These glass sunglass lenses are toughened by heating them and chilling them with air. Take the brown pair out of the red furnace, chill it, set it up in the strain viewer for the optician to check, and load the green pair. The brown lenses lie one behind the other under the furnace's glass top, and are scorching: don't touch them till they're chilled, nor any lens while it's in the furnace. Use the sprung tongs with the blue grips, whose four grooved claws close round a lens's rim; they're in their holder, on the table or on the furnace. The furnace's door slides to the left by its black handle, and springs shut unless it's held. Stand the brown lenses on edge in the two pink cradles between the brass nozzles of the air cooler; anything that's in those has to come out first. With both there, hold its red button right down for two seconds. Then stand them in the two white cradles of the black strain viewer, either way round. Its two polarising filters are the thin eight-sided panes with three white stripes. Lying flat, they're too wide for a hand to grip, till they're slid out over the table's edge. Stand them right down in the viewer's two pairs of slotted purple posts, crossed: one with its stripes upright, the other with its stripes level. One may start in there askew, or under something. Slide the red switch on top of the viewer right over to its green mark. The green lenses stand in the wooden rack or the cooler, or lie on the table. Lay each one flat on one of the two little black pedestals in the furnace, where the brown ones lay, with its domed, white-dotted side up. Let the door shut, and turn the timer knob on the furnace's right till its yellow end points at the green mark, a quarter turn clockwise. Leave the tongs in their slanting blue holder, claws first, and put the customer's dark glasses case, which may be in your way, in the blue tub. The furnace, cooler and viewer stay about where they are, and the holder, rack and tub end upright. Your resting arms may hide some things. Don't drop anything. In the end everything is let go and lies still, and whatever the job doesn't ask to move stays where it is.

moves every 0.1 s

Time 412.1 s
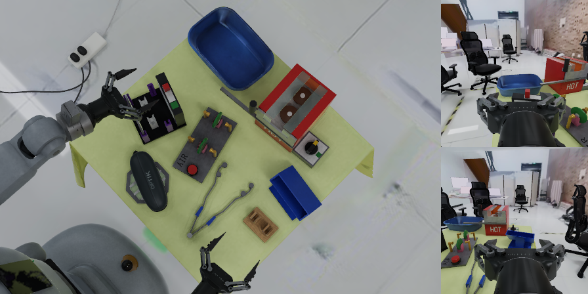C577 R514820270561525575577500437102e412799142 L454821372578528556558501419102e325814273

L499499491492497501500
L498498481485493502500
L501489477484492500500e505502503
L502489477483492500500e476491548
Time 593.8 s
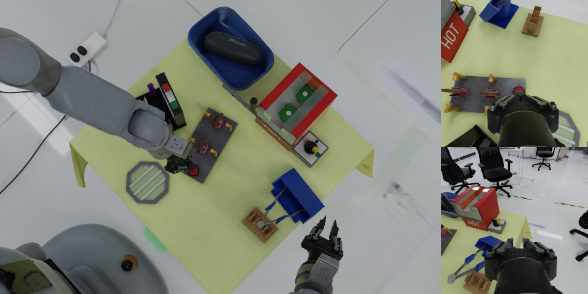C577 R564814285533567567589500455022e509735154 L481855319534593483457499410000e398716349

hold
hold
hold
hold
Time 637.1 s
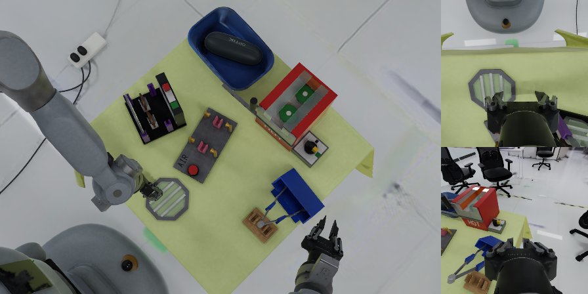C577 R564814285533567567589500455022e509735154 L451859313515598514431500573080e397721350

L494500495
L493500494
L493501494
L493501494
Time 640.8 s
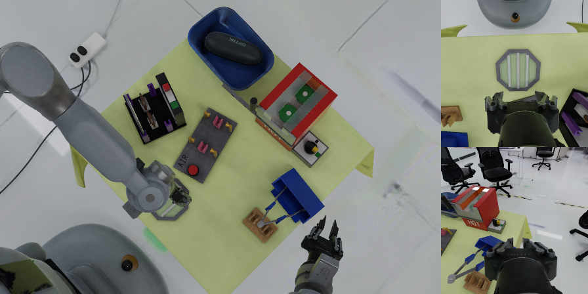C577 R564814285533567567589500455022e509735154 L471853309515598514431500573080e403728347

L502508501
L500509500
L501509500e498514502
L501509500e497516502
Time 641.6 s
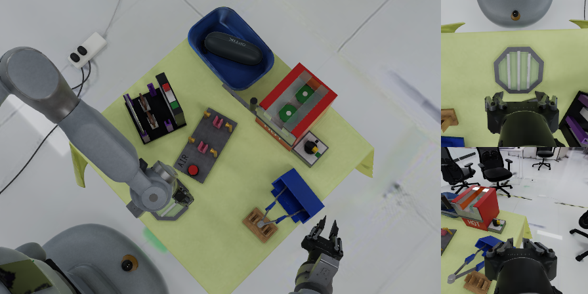C577 R564814285533567567589500455022e509735154 L471859310515598514431500573080e403735348

L500505499e497510501
L500505499e496512502
L499505499
L500504500
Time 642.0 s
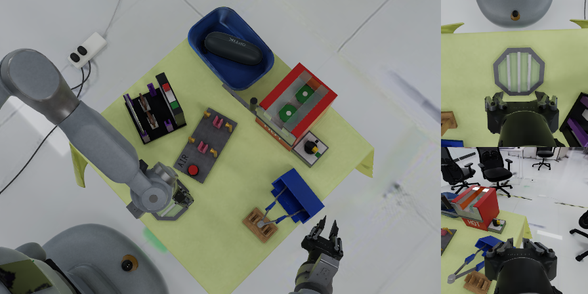C577 R564814285533567567589500455022e509735154 L471860309515598514432500573080e403738348

L500504500
L500504500
L500500500
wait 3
L494501494
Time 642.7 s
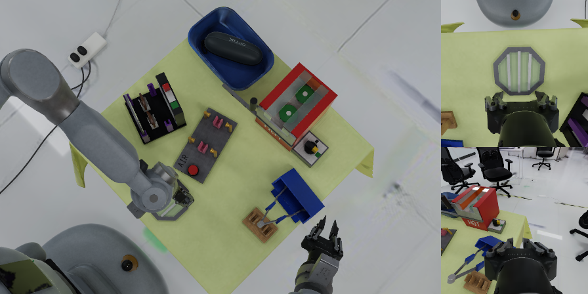C577 R564814285533567567589500455022e509735154 L471860309515598514431500573080e402738348

L488500488
L484501484
L482502484
L483502485e494510503
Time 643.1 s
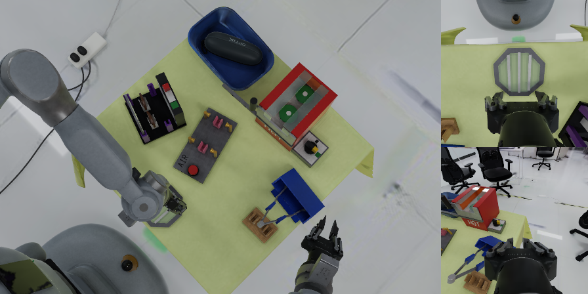C577 R564814285533567567589500455022e509735154 L466860304515598515431500573080e402739348

L486501487e494512503
L489501488
L494501492
L495500494
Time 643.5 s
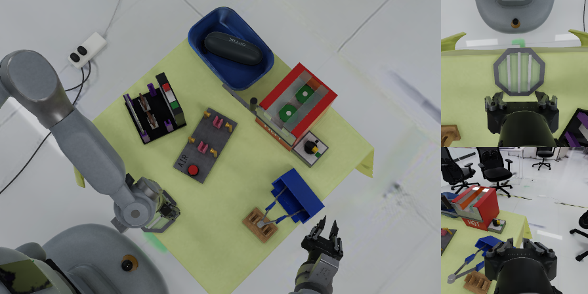C577 R564814285533567567589500455022e509735154 L462860301515598514431500573080e401741349

L495500494
L494501493
L493501493
L493501493e496509501
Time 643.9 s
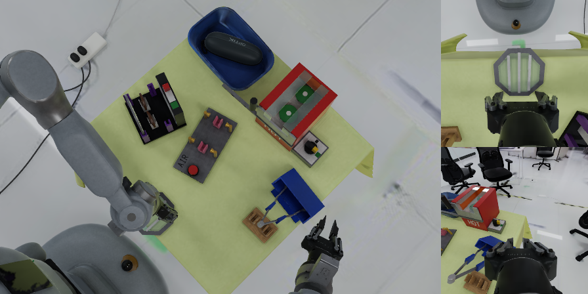C577 R564814285533567567589500455022e509735154 L461860299515598515431500573080e400742349

L493502494e496510501
L496502495
L499500498
hold
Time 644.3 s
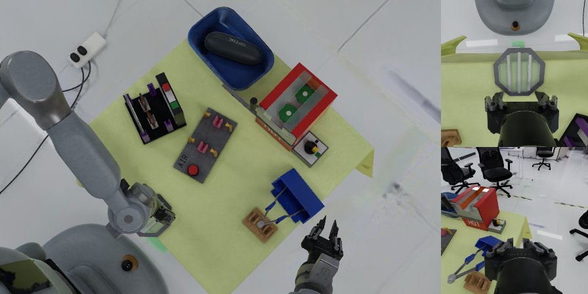C577 R564814285533567567589500455022e509735154 L459860298515598514432500573080e398743350

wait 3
L499482499498499496500
L498464499496498493500
L495468497493497488493
L491483493490496485493
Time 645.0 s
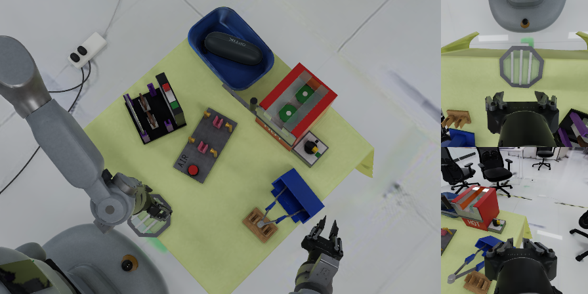C577 R564814285533567567589500455022e509735154 L459850298528596508429515569076e387740355

L482492492490496485491
L482493491490496485495
L482493489489496485492
L483493491489495485494e437516505
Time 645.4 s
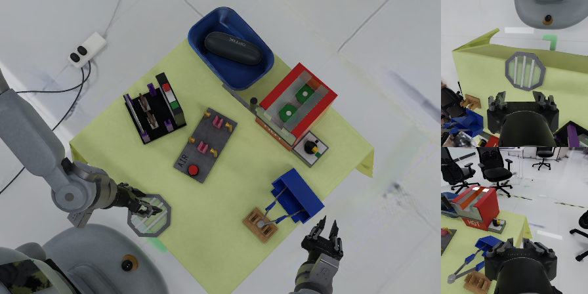C577 R564814285533567567589500455022e509735154 L454846296550587497432541560067e364743360

L483493491490495485492e436517500
L484492492490495485495
L484492492489495484492
L483494493489495485494
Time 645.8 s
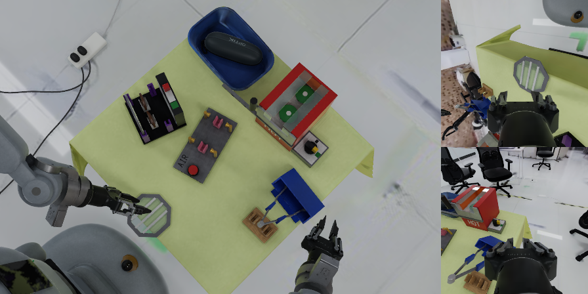C577 R564814285533567567589500455022e509735154 L449842293570571490441565548059e340748358

L482495493490495486492
L484494494490495485495e455509485
L484496495490495485493e460510484
L485498498490494485495
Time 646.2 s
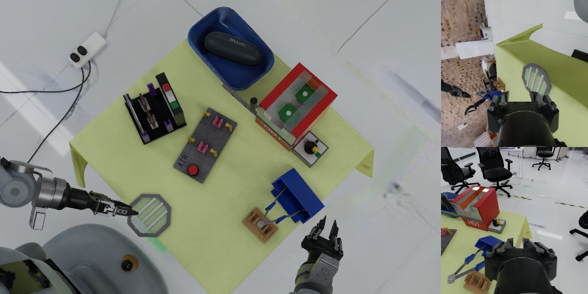C577 R564814285533567567589500455022e509735154 L443838290585550485456584533051e323751353

L485500498490494485492
L484504498491494485494
L483510498491495486492
L484514496491496486494e494530487
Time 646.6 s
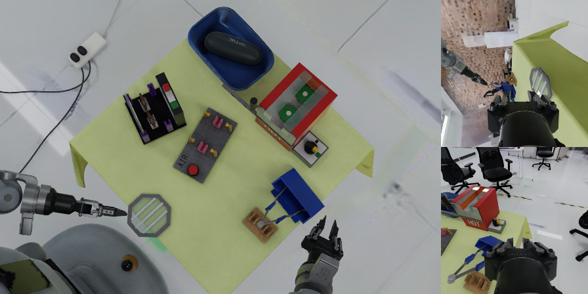C577 R564814285533567567589500455022e509735154 L437838288596526487476596516042e320759349

L486525498492495485492e498542482
L487534498492495487495
L490529499495497493500
L494524501498498495495
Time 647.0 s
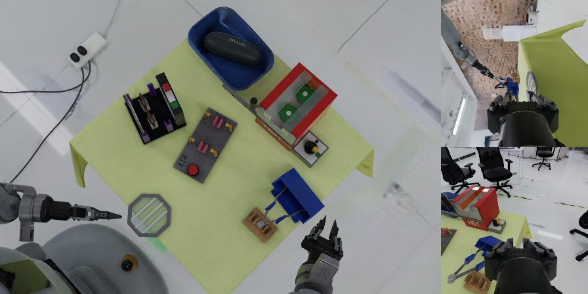C577 R564814285533567567589500455022e509735154 L433847287599509491491599505035e320773343

L497520500498499495500e498523485
L497522499498499497500e496521484
L497518502499498498500
L498513499499499497500
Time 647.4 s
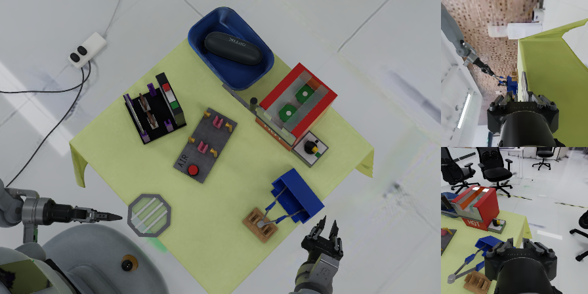C577 R564814285533567567589500455022e509735154 L432854287600504492496600502032e320781338

L498510499
L499510500499500499500
L500508500499500498500e496509490
L499508499e495510489
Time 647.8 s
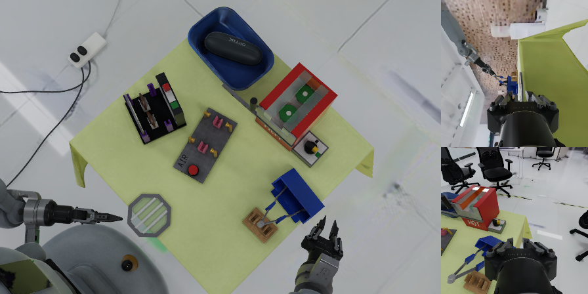C577 R564814285533567567589500455022e509735154 L431857287600501492499600501032e320784335

L498509500499499498500
L500505499
L501503499
hold
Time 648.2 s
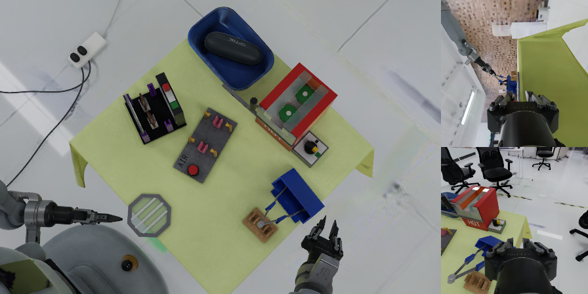C577 R564814285533567567589500455022e509735154 L431859287600500493500600500032e320786333

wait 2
L508500499
L514501499
L517500500
L513500501
